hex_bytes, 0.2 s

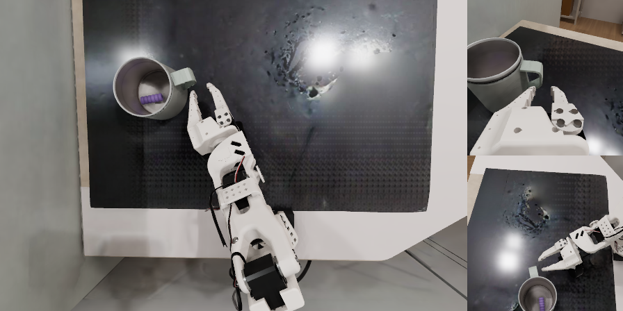R -72 473 57, -37 45 81, 91 -1 42, 21. Camera 544, -6 100 -8, 100 6 0

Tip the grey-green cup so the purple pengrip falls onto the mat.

7FD7F68C9800818805D36
